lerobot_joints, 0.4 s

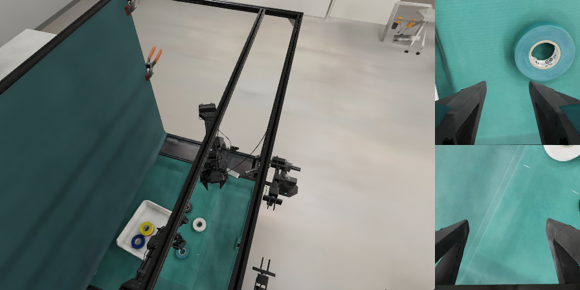R joints 24 -29 33 -1 61 -4, -113 -201 207, -16 38 -91, 89 46 4, 65. L joints 1 1 21 0 68 9, 6 125 107, 0 -1 -100, -99 13 0, 36. Camera -314 368 1459, 17 -55 -82, -95 -30 0
{"right_j1.pos": 23.7, "right_j2.pos": -29.3, "right_j3.pos": 33.3, "right_j4.pos": -1.0, "right_j5.pos": 60.8, "right_j6.pos": -3.9, "right_grip.pos": 99, "left_j1.pos": 0.6, "left_j2.pos": 0.6, "left_j3.pos": 20.7, "left_j4.pos": 0.0, "left_j5.pos": 67.6, "left_j6.pos": 8.6, "left_grip.pos": 55}

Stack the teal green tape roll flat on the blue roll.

{"right_j1.pos": 23.7, "right_j2.pos": -29.3, "right_j3.pos": 33.3, "right_j4.pos": -1.0, "right_j5.pos": 60.8, "right_j6.pos": -3.9, "right_grip.pos": 100, "left_j1.pos": -7.9, "left_j2.pos": -0.5, "left_j3.pos": 23.3, "left_j4.pos": 0.2, "left_j5.pos": 66.5, "left_j6.pos": 0.1, "left_grip.pos": 55}
